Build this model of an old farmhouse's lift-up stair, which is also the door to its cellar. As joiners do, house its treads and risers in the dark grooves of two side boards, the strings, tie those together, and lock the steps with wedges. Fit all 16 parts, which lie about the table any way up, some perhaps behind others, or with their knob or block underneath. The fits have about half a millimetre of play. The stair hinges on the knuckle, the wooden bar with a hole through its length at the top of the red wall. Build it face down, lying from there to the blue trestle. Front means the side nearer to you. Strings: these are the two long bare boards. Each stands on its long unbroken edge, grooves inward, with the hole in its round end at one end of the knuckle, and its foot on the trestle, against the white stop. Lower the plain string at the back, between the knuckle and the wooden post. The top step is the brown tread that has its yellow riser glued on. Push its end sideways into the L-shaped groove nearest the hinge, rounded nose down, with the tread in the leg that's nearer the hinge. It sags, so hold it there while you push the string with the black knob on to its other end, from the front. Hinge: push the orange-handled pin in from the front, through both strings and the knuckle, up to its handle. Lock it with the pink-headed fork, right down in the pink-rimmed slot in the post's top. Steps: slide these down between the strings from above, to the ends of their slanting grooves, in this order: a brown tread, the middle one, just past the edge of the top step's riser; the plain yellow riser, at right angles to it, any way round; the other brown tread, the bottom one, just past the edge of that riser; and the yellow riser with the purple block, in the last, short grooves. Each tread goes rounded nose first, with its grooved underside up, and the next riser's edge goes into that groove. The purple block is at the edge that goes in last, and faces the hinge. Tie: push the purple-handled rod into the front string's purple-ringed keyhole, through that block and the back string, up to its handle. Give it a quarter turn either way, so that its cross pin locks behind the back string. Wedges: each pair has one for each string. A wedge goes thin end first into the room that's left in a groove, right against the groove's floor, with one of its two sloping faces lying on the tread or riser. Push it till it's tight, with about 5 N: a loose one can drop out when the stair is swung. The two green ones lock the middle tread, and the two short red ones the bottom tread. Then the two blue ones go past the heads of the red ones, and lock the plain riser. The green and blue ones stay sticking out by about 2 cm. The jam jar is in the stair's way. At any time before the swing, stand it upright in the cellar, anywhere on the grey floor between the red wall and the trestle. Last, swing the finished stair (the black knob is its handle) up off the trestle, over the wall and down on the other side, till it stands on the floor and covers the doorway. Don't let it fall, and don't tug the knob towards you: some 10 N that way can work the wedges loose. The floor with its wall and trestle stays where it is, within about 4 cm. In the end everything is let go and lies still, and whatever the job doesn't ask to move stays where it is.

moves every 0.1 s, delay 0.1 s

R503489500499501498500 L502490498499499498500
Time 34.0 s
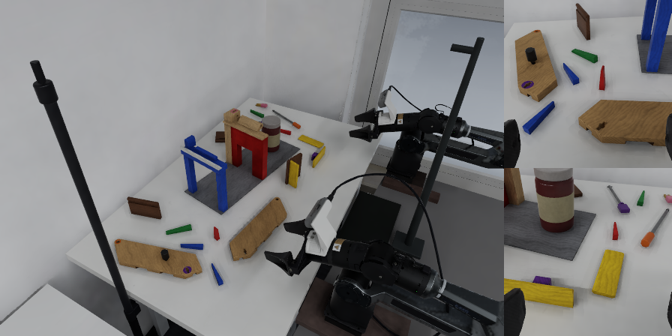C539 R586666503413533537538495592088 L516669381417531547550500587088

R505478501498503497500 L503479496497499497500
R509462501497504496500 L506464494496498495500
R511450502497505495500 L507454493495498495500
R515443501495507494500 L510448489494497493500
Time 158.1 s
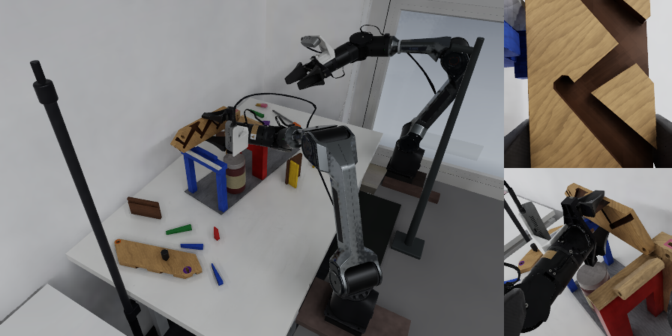C539 R530619486414535463472527592088 L466642471403498525502400503067

L504500508
L505501509
L506501508
L506500507
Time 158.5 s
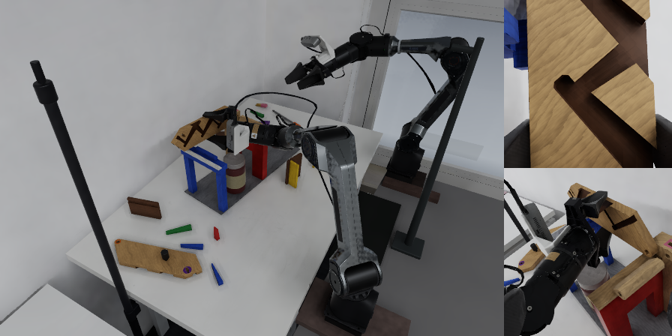C539 R530619486414535463472527592088 L467642473403498525502400502067

L506501507501501499490
L505501507
L505502506502501498490
L505502506
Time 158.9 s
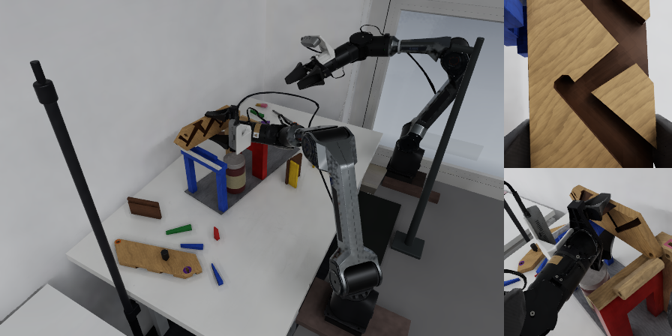C539 R530619486414535463472527592088 L468643474403499525502400502067

L505503506
L505505506
L505506506502502498490
L506507507502502498490
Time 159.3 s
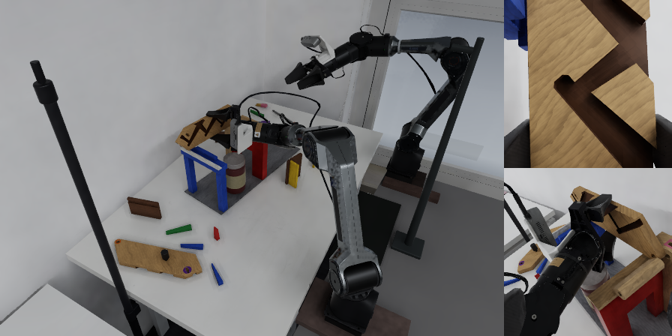C539 R530619486414535463472527592088 L469643475403498524502400501067

L505507506502502498490
L504507506501502498490
L504507505501502497490
L504507505501502497490
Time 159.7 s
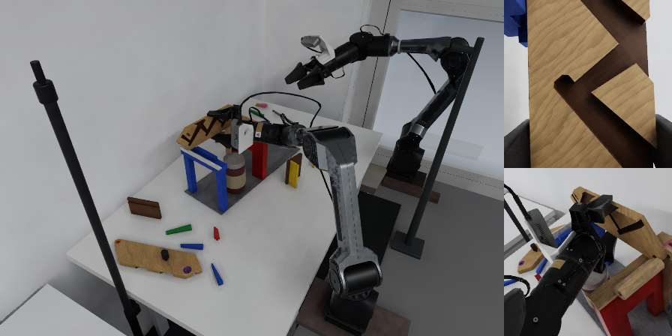C539 R530619486414535463472527592088 L469643475403498524502400501067

L503507505501502497490
L503507505501502497490
L503507505501502498490
L503507505502502498490
L503507505502502498490
L503507504501502498490
L503507504501502497490
L503507504501503497490
L503507505501503498490
L503509505501503498490
L504511505501503497490
L503510506501503497490
L503510507501503497490
L503509508501503497490
L503508510501503497490
L504508509501503497490
L505507508501503497490
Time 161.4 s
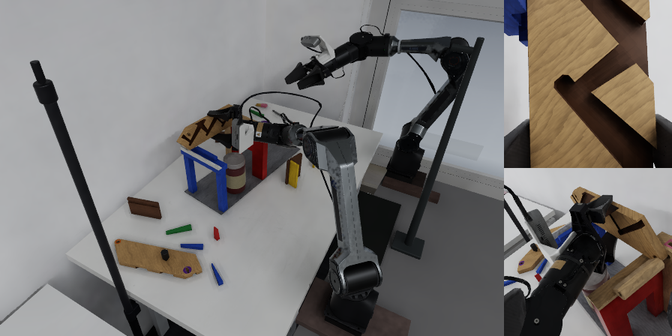C539 R530619486414535463472527592088 L470643476403498523502400501067

L506508506501503498490
L506507505501503498490
L505505503501503498490
L504505504500503498490
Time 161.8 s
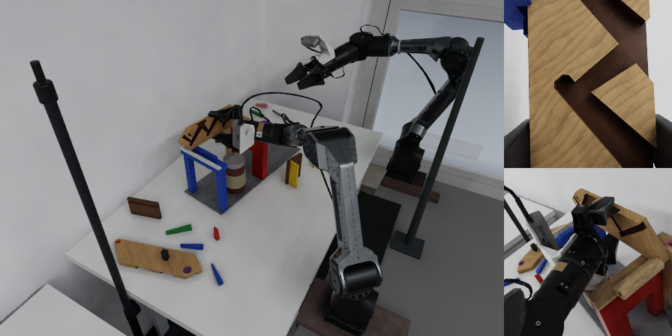C539 R530619486414535463472527592088 L470644476403498523502400500067

L503506505500503498490
L502506506500503498490
L502506506501503498490
L501506505501503498490
L502506504501503498490
L502505503501502498490
L502505503500502498490
L502505503
L502504503500502498490
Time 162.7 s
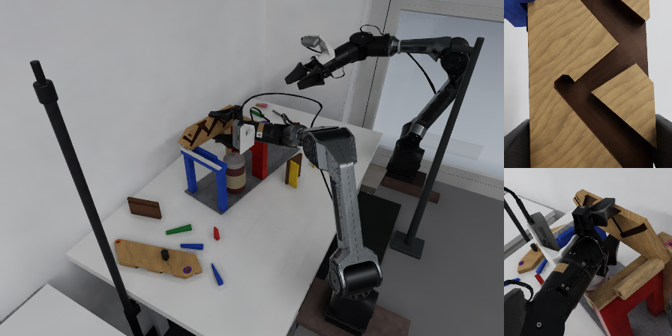C539 R530619486414535463472527592088 L470644477403499524501400500067

L502504504
L502504503
L502504503
L502504503
L502504503
L502504503
L502504503
L502504503
L502504503
L501503503
L502503503
L501503502
L501503502
L501503502
L501503502
L502503502
L501503502
L501503502
L501503502
L501503501
L501503500
L502501502
L502499505
L502499505
L503499504
L503499502
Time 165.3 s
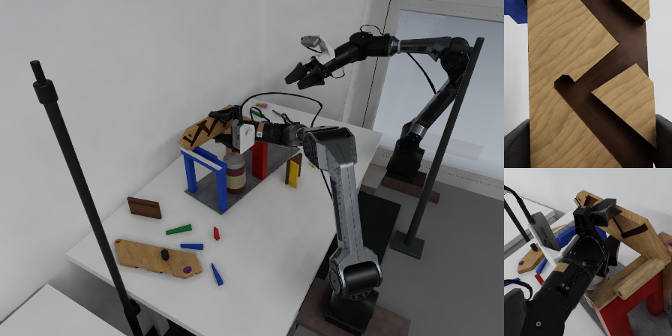C539 R530619486414535463472527592088 L470644477403500524500400500067

L503501500
L502501500
L501502499
L500502501
L499502502
L499501502
L499501503
L500501502
L501501501
hold
L502501500
L502501501
L502500502
L501500502
L501500502
L501501502
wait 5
L501501501500501500522
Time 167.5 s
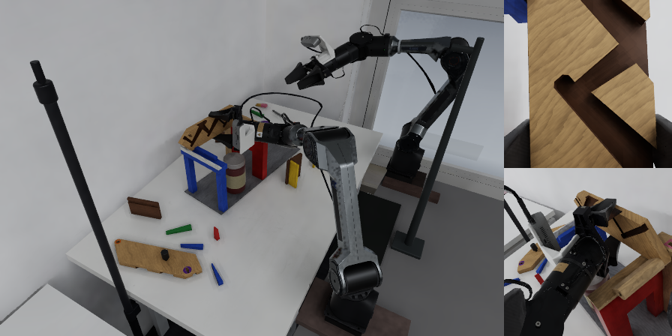C539 R530619486414535463472527592088 L470644477403500525500400500067

L501501501500501500522
L501501501500501500519
L498498497
L496497494499498502500
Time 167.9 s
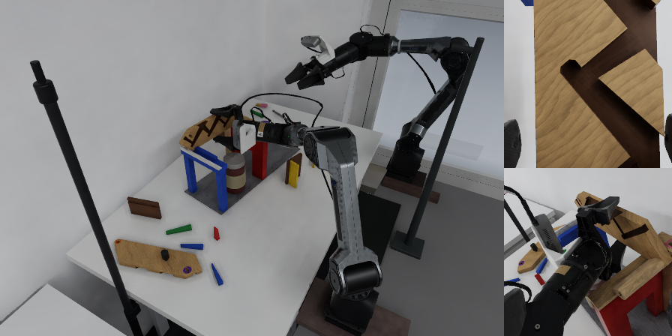C539 R530619486414535463472527592088 L472645479404502528498400499088

L496496493499497503500
L496496493499497503500
L498493492499497503500
L501491491499497503500
L503489490499497503500
L504486489500497503500
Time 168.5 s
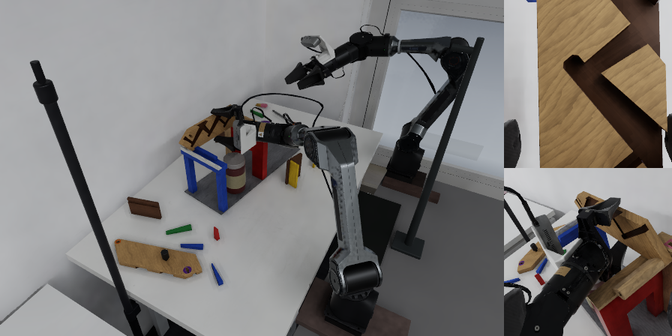C539 R530619486414535463472527592088 L473646479404502529497400499088

L506481487500496503500
L509479486499496503500
L511477484499495503500
L511477483499495503500
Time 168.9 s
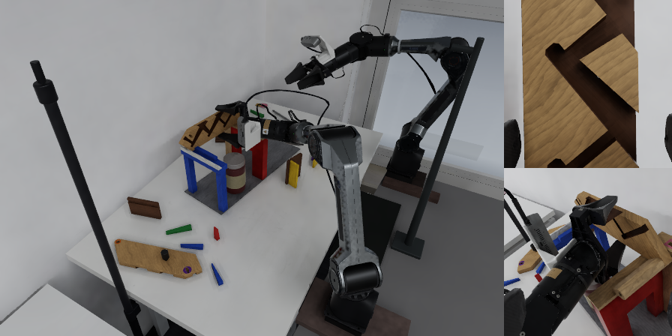C539 R530619486414535463472527592088 L477642479405502530497400499088

L505482485499495503500
L500483487500495504500
L496490488499495503500
L495494489499495503500
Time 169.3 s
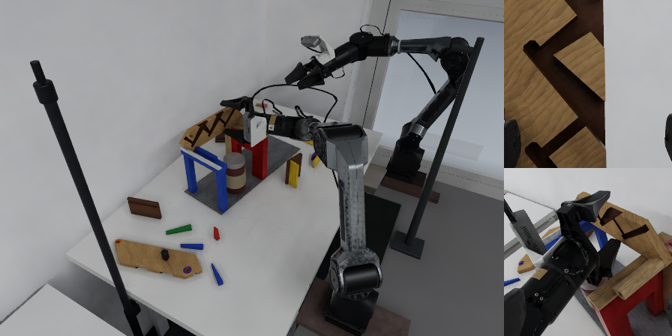C539 R530619486414535463472527592088 L480638478405502530497400498088

L495494489499495503500
L495494489499495503500
L496494490499495503500
L496494490499496503500
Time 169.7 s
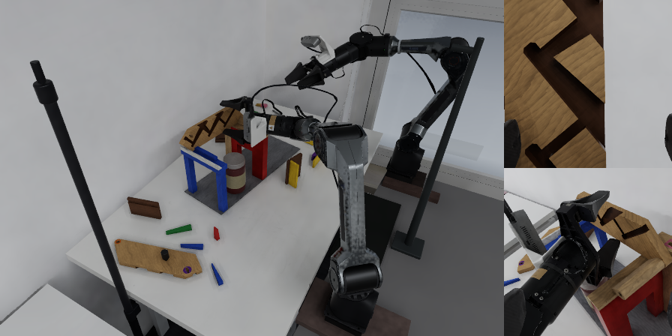C539 R530619486414535463472527592088 L480638478404502529498400498088

L496494490499496503500
L495494490499496503500
L495494490499496503500
L495494490499496503500
L495494490499496503500
L495494490499496503500
L496495492499496502500
L496496493499497502500
L497497494499497502500
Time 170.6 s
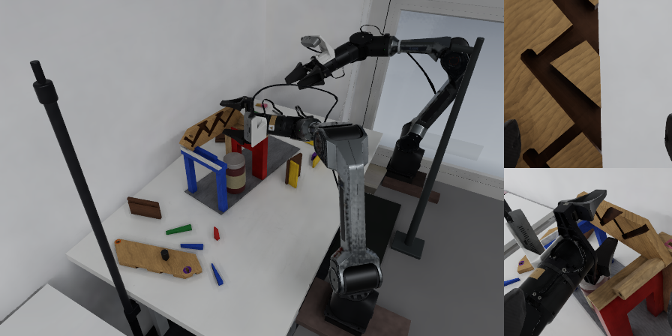C539 R530619486414535463472527592088 L480638477404501528499400499088

L496497494500497501500
L497497495500497501500
L497497495
L497497495
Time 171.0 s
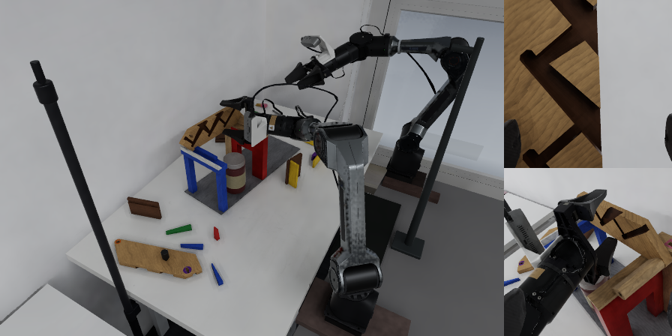C539 R530619486414535463472527592088 L480638477404501528499400499088

L496497494
L496497494
L497497495
L497497495
L497496495
L497497495
L497497495
L498496495
L498497495
L497496495
L497496495
L497497495
L497497495
L497496495
L497496495
L498497496
L498497496
L497496495
L497496495
L497497495
L497496495
L497497495
L497496495
L497496495
L498497496
L498497496
L498496495
L497496495
L497496495
L497497495
L497496495
L497496495
L497496495
L497496495
L497496495
L502496485497499501460
L506496474494500500460
L509499463491501499460
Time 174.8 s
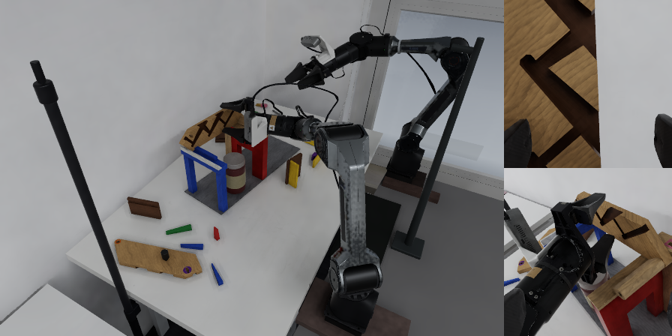C539 R530619486414535463472527592088 L480637473404502528498400502055

L512503459489502499475
L511506466490502498487
L514510471487506499500
L518514474483509499500
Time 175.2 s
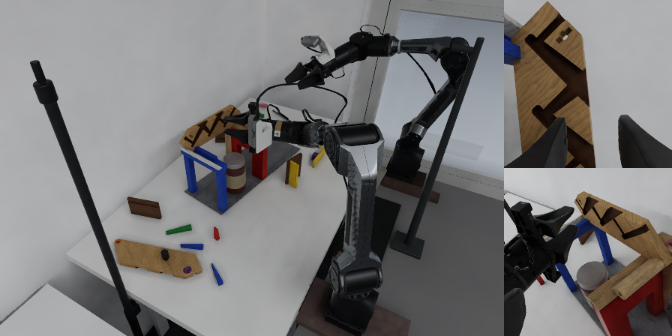C539 R530619486414535463472527592088 L483635459404505528498401511030

L521516490480514501500
L523516509479518502500
L525516524480520504500
L526517530480521504500
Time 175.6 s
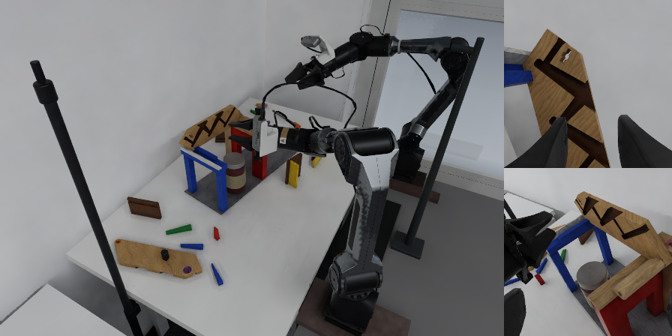C539 R530619486414535463472527592088 L489635455408506538505404528030

L526517532480521505500
L526517532480520506500
L528517532480520507500
L528518532480520507500
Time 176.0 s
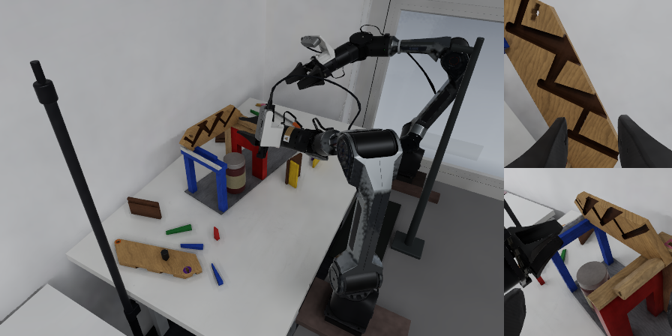C539 R530619486414535463472527592088 L496636462416506554520411542030

L529518531480519508500
L529518529481519508500
L530519527481518509500
L530520526482518509500
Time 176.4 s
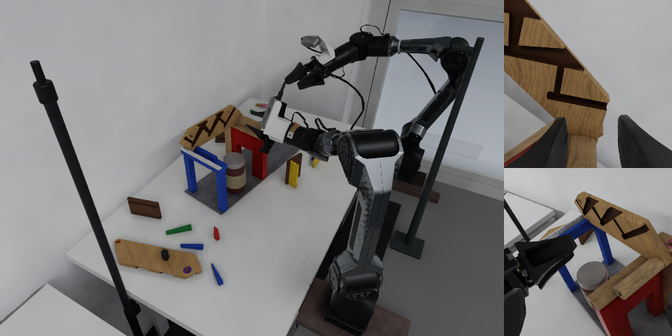C539 R530619486414535463472527592088 L504638470427507567539423551030

L530520524482517509500
L530520523482517509500
L530521521482516510500
L530521520482516510500
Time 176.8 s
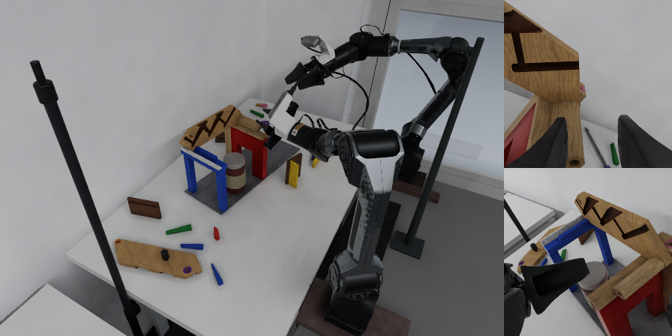C539 R530619486414535463472527592088 L511640474437510577555436553030

L530521518483516511500
L530521517483516511500
L529521515484515511500
L529522514484515511500
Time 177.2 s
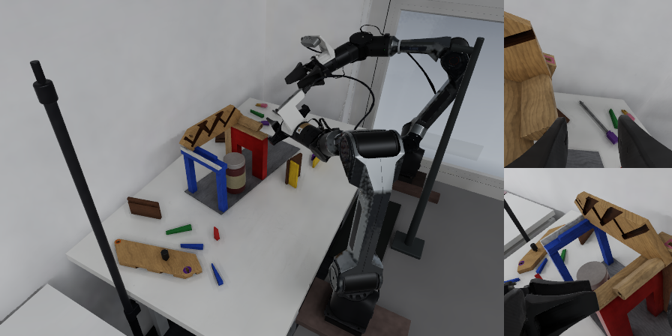C539 R530619486414535463472527592088 L519643478449514585573454551030

L529522512484514511500
L528522511485514511500
L527522510485514512500
L526521509486514512500
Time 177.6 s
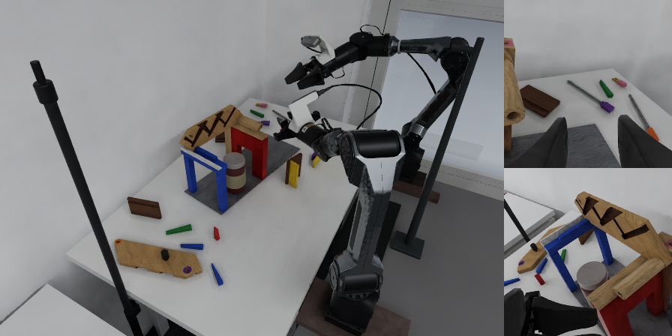C539 R530619486414535463472527592088 L528648481463520591588477541030

L526522507486514512500
L525522506486513512500
L524523505486513512500
L523523504486512512500
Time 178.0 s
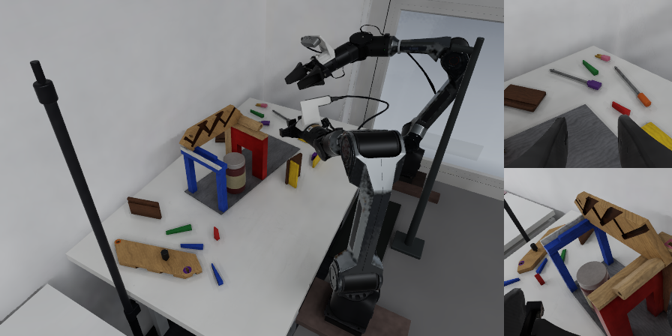C539 R530619486414535463472527592088 L534651481473526593596496529030

L523522503487512512500
L522521503488512512500
L521521502488512512500
L520521501488512511500
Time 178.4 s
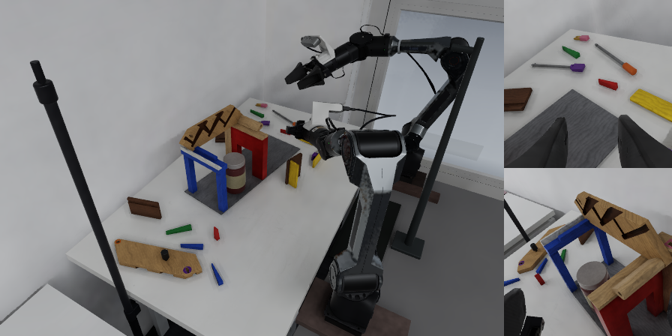C539 R530619486414535463472527592088 L541656480483535592598519511030

L519522500488512512500
L519521500488512512500
L518521499488511512500
L516521498489511511500
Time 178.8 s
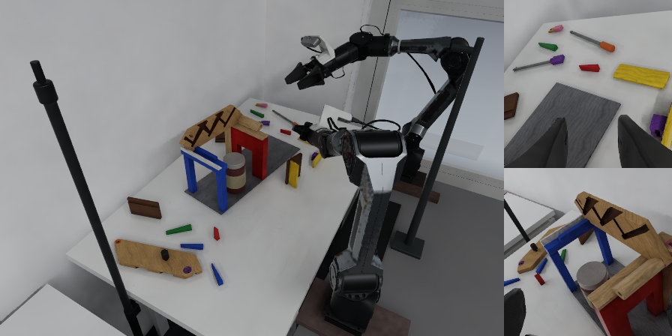C539 R530619486414535463472527592088 L545660479490542590593536494030

L511517499492506506500
L510516499492505504500
L509516498492504504500
L509517498492504504500
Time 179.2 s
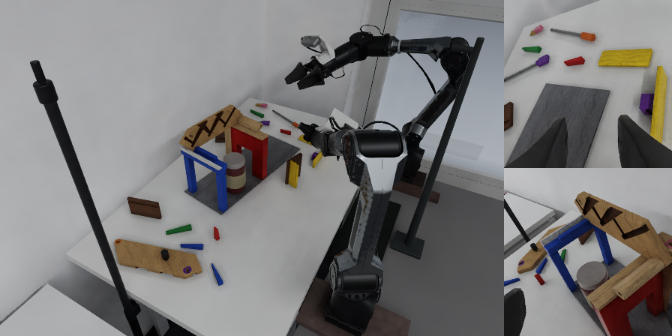C539 R530619486414535463472527592088 L548663477494548587584549478030

L507514500494503501500
L507513500494502500500
L507514499494502501500
L506515498493502501500
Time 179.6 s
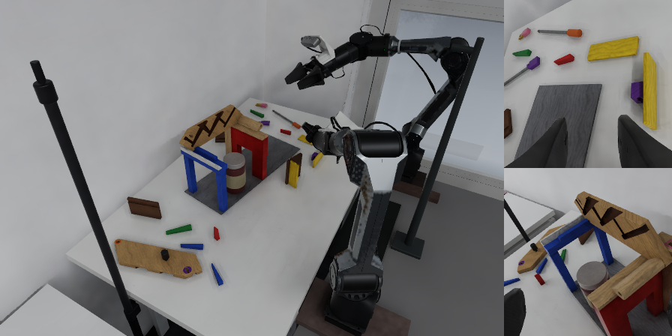C539 R530619486414535463472527592088 L549665476496551586577556470030

L507516498493503502500
L505514499494501499500
L504512500495498496500
L503510501496496494500
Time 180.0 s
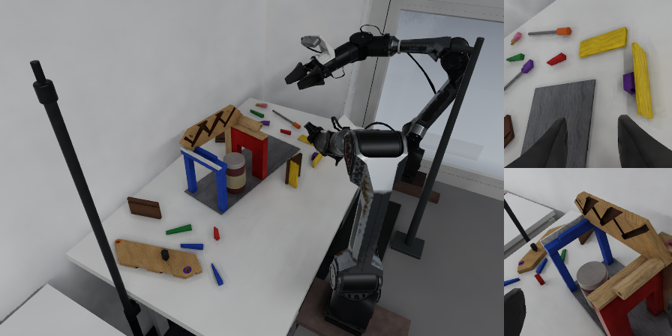C539 R530619486414535463472527592088 L550666476497554584571560464030

L502509501496495493500
L502509501497495493500
L502509501497495493500
L502509501497496493500
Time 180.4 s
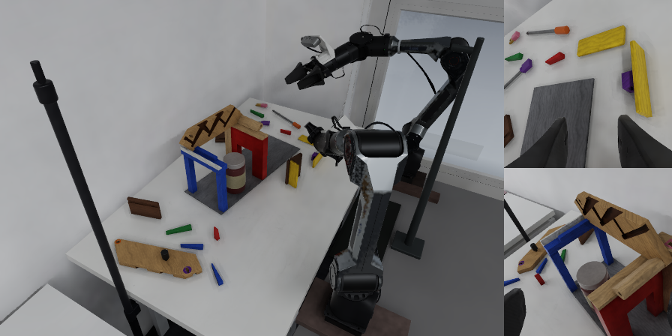C539 R530619486414535463472527592088 L550666475497554584571560463030

L502509502497496493500
L503509502497496493500
L502509501497495492500
L502509501497495492500
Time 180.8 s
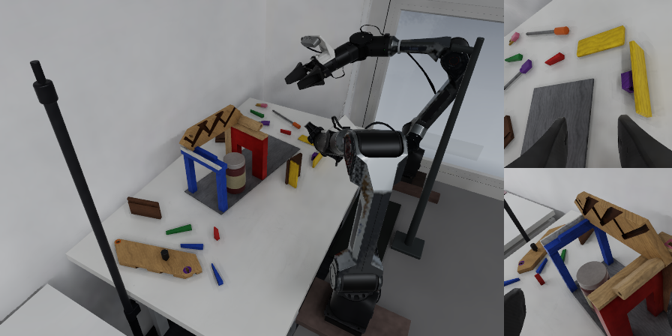C539 R530619486414535463472527592088 L550666475497554584570561463030

L502509502497495492500
L502509501497495493500
L501509501497495493500
L501509501497495493500
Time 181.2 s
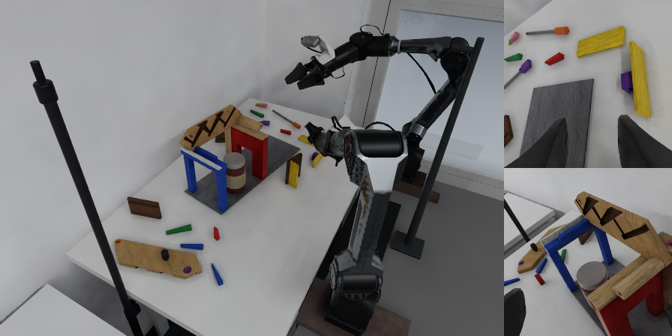C539 R530619486414535463472527592088 L550666475497555584571560463030

L502509502497495493500
L502509502497496493500
L502509501497496493500
L502509501497496493500
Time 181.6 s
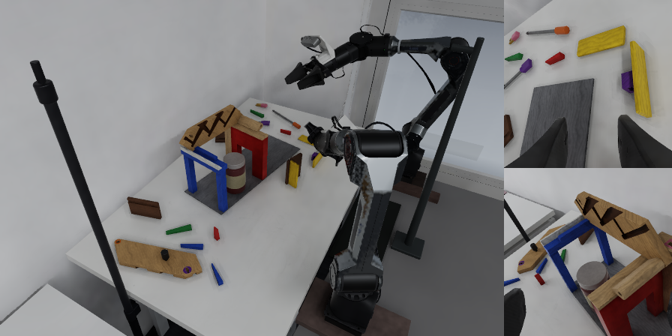C539 R530619486414535463472527592088 L550666475497554584571560463030

L502509502497495493500
L501509501497495492500
L501509501497495493500
L501509501497495493500
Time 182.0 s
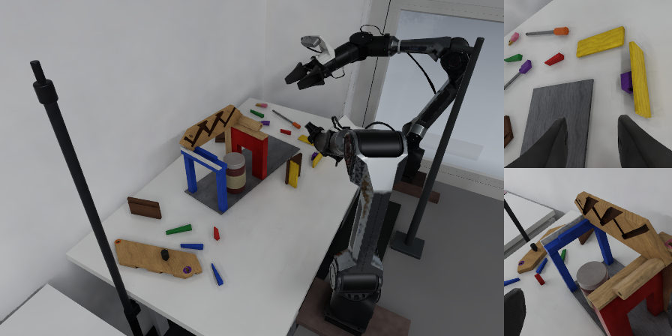C539 R530619486414535463472527592088 L550666475498555584570560463030

L501509502497495493500
L501509502497495493500
L501509501497495493500
L501509501497495493500
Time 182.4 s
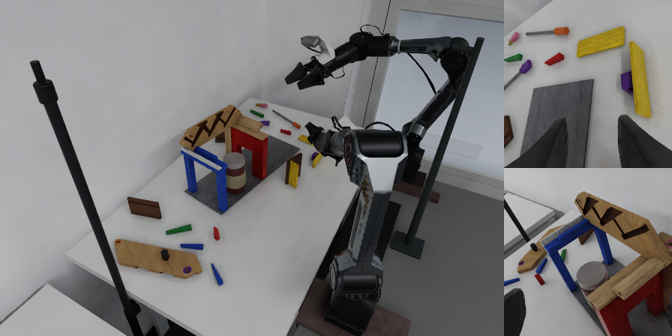C539 R530619486414535463472527592088 L550666475498554584570560463030

L501509501497495493500
L501509501497495493500
L502509501497495493500
L502509501497496493500
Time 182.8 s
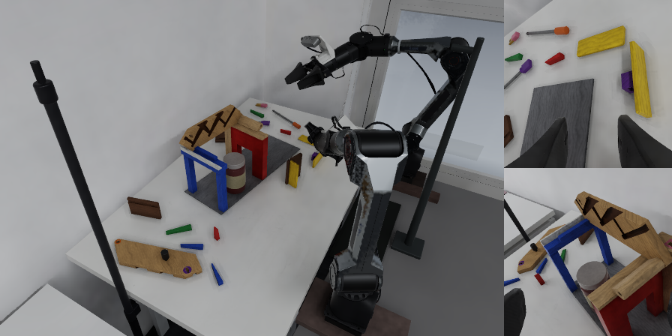C539 R530619486414535463472527592088 L550666475497554584571560463030

L502509501497496493500
L502509501497495493500
L501509501497495492500
L501509501497495492500
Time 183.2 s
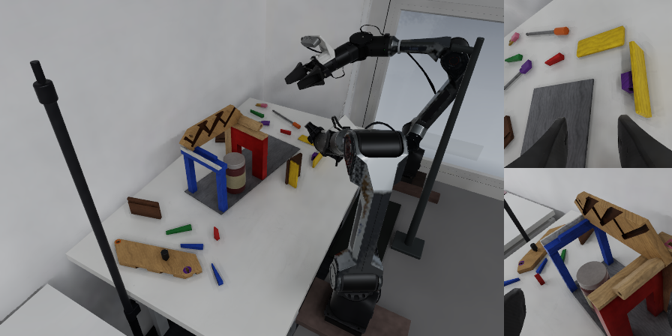C539 R530619486414535463472527592088 L550666475498554584570561463030

L501509501497495492500
L501509501497495493500
L501509502497495493500
L501509502497495493500
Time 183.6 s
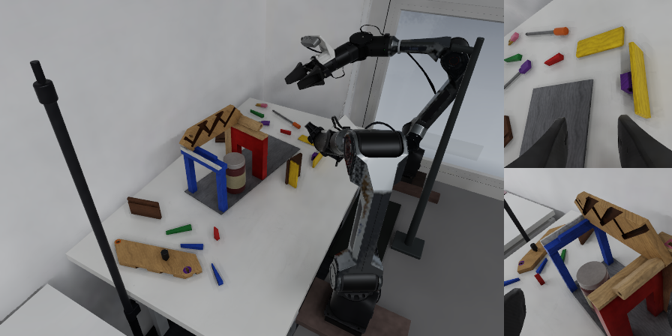C539 R530619486414535463472527592088 L550666475498555584571560463030

L501509501497495493500
L501509501497495493500
L501509501497495493500
L501509501497495493500
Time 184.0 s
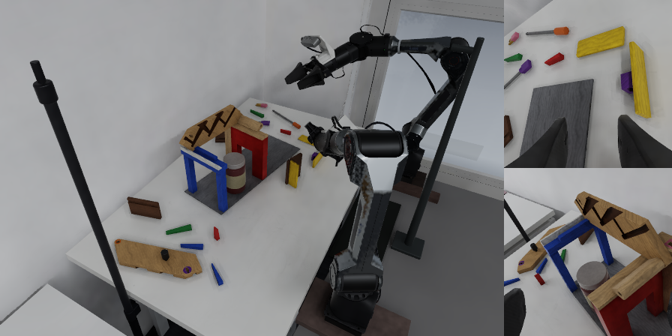C539 R530619486414535463472527592088 L550666475498554584571560463030

L501509501497495493500
L501509501497496493500
L501509501497496493500
L501509501497495493500
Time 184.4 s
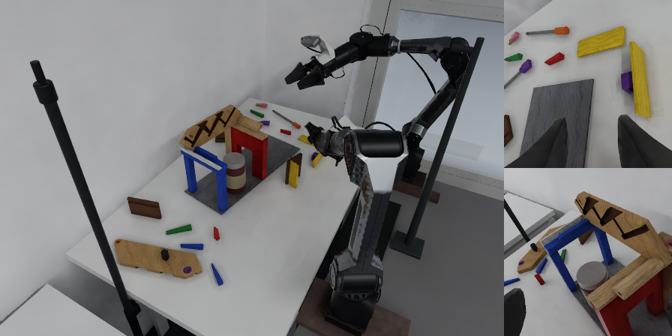C539 R530619486414535463472527592088 L550666475498555584571560463030

L501509502497495493500
L500509501497495493500
L501509501497495493500
L501509501497495493500
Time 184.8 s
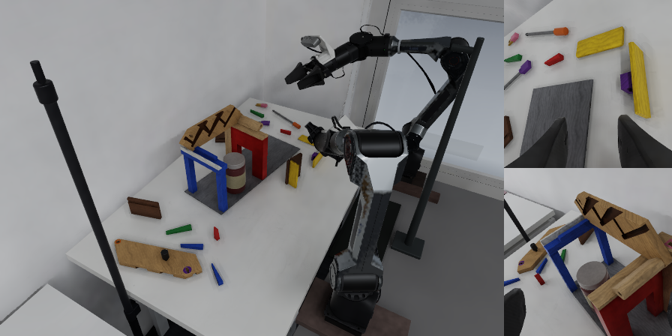C539 R530619486414535463472527592088 L550666475498555584570560463030

L501509502497495493500
L501509501497495493500
L501509501497495493500
L501509501497495493500
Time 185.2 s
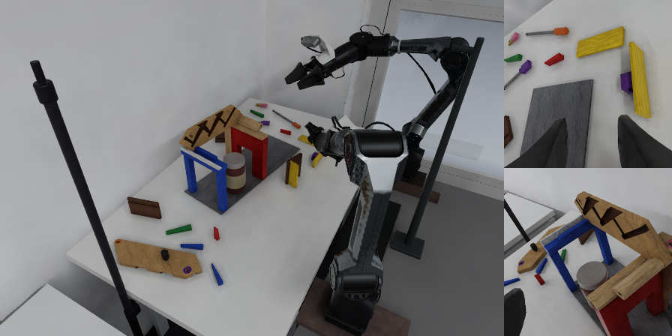C539 R530619486414535463472527592088 L550666475498554584570560463030

L501509501497495493500
L501509501497495493500
L501509501497495493500
L501509501497495493500
